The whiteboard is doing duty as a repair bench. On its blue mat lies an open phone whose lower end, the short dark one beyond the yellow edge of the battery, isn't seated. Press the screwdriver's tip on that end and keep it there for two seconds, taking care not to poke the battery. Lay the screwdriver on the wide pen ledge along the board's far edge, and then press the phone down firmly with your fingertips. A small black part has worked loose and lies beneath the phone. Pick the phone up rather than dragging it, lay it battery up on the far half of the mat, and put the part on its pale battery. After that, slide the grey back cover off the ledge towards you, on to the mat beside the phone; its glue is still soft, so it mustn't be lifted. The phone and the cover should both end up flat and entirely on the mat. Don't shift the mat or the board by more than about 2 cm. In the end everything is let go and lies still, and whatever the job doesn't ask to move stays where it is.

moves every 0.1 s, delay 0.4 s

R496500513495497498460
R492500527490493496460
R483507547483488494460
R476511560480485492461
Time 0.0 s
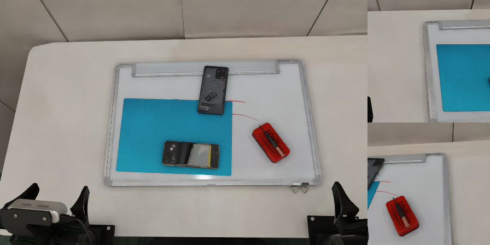C568 R578652281492544589600507506100 L432654280508550586600496494100

R472521564480484491474
R469528563481484491489
R468539556483484491500
R468546551484485491500
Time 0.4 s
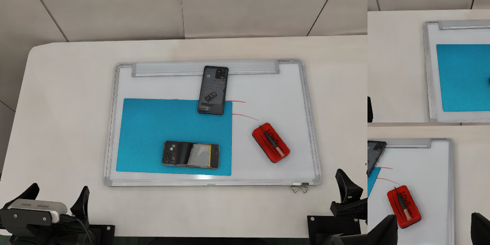C568 R575655290487558580599505513047 L432654280508550586600496494100

R469554543485485492500
R469558537485486493500
R471563528486486493500
R471566522487487493500
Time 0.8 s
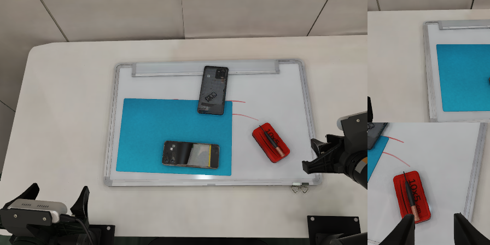C568 R566667308481578560596501529029 L432654280508550586600496494100

R477557515490489494500
R482546510493492496500
R489525507497495498500
R494511506499497499500
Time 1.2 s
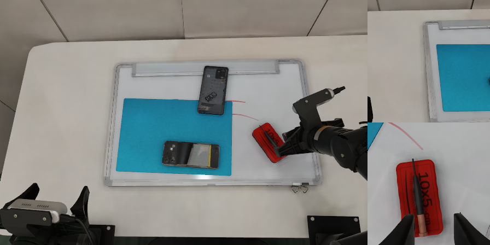C568 R557689318481590539590500544029 L432654280508550586600496494100

R497502505
R497500504
R498501503
R498501503
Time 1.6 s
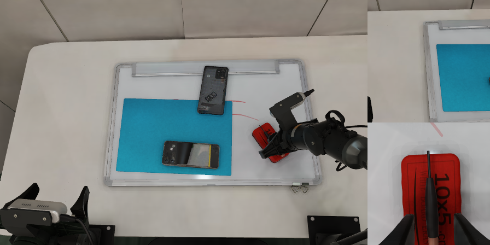C568 R552703320483594528586500550029 L432654280508550586600496494100

R498501502
R498500502
hold
hold
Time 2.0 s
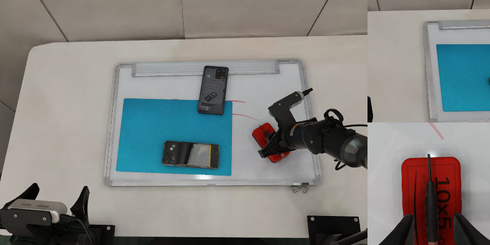C568 R552703321483594528586500551029 L432654280508550586600496494100

hold
hold
R500503500
R500506501
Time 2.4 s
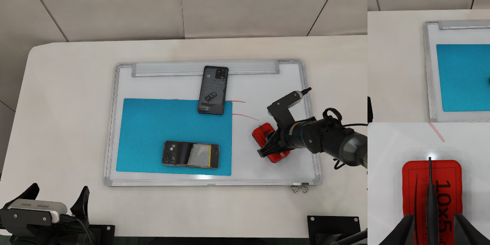C568 R551703321483594529586500552029 L432654280508550586600496494100

R500506501
R500507500
R500508499
R500507498
R500508497
R501510497500499500500
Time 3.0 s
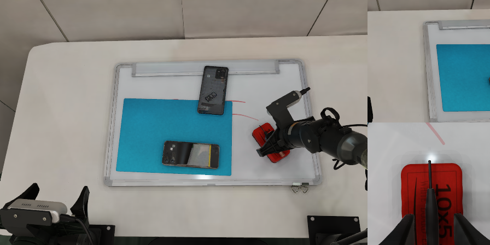C568 R551704322483594529586500552029 L432654280508550586600496494100

R501509496
R502510495
R502510495
R503511494
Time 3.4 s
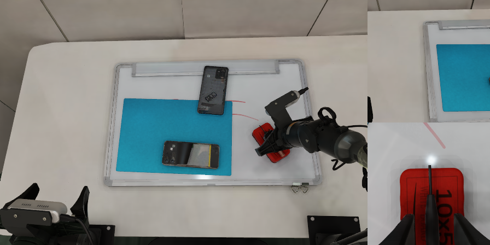C568 R550706323482594530585500552029 L432654280508550586600496494100

R503510494
R504510493
R504509492
R504507492
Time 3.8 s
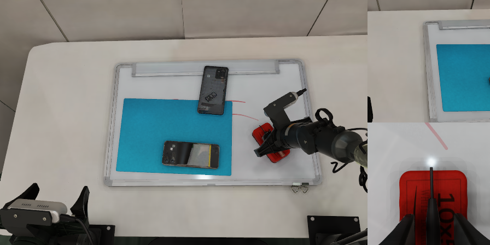C568 R550708323482593531585499553029 L432654280508550586600496494100

R503506493
R503506493
R504505493
R504505493
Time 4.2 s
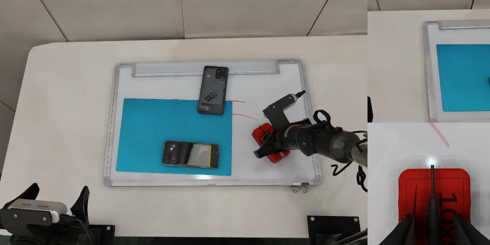C568 R550710323481593531585499553029 L432654280508550586600496494100

R504505493
R503505493
R500500500500500500500
hold
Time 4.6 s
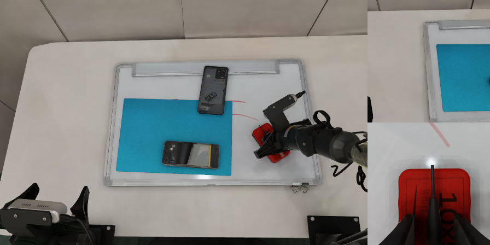C568 R550710323481593531585499553029 L432654280508550586600496494100

hold
hold
R500500500500500500472
R500500500500500500472
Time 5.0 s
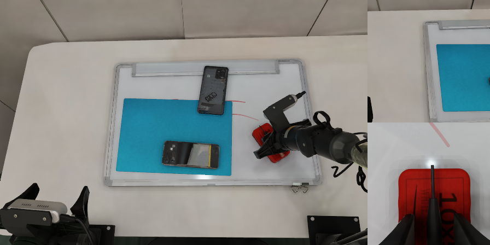C568 R550710323481593532585499553029 L432654280508550586600496494100

R500500499500500500485
R500501499499500500490
R500501499499500500490
R500501499500500500490
R500485499
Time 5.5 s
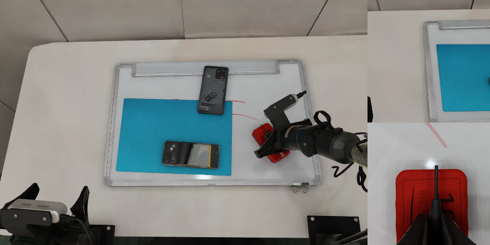C568 R550710324481593532585499552011 L432654280508550586600496494100

R500469499500499499490
R495466499501492495490
R489467503504485490490
R484476506506478486490
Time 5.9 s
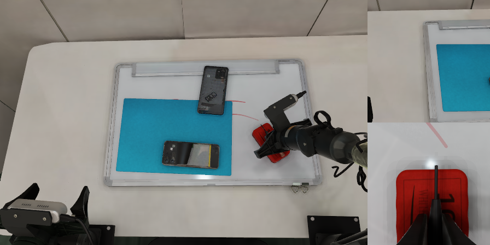C568 R550710323481593532585499552011 L432654280508550586600496494100

R482482506507474484490
R482486506507472484490
R481490505506472483490
R481492505505472482490
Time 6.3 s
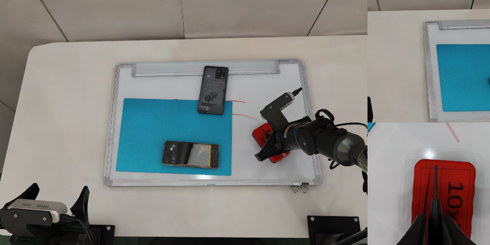C568 R548704320485595527578495562011 L432654280508550586600496494100

R481492505506471482490
R481492504506471482490
R481492504506471482490
R480491504505471482490
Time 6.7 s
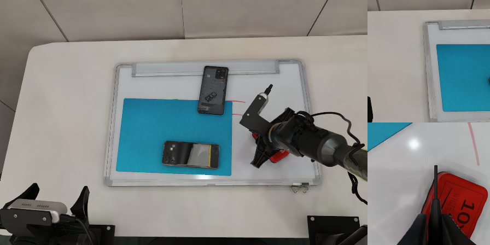C568 R543702319494596528553479582011 L432654280508550586600496494100

R480491505505471482490
R480491505505470482490
R480492504505470483490
R479492504506470483490
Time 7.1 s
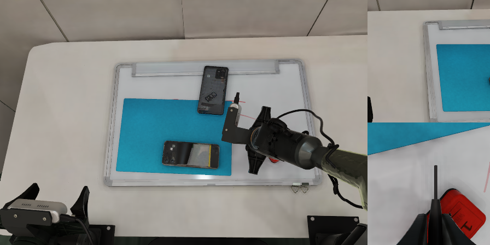C568 R537702318505595530519469593011 L432654280508550586600496494100

R478491504506470483490
R478491504506471482490
R478491504505471482490
R478491504505471482490
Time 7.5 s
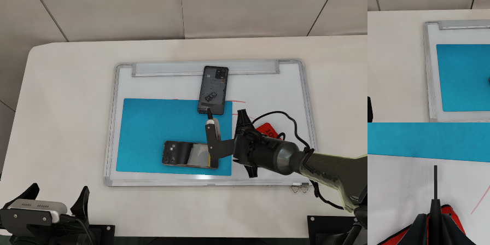C568 R532702317513593535481467593011 L432654280508550586600496494100

R478490504505470482490
R478490504505470483490
R477490503505470483491
R477491503505470483490
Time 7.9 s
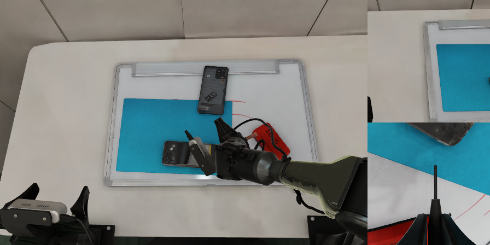C568 R526701316519588544445473579011 L432654280508550586600496494100

R477491503505470482490
R480491504505475485490
R482490504505480488490
R488491505504488494490
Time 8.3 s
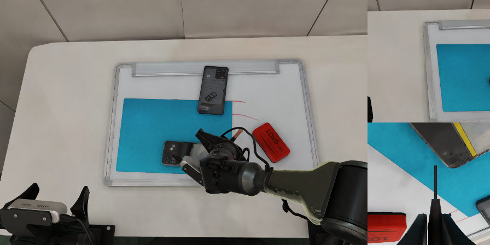C568 R521701315520583552418485555011 L432654280508550586600496494100

R491491505503494498490
R494491505502498500490
R494492505
R495492505
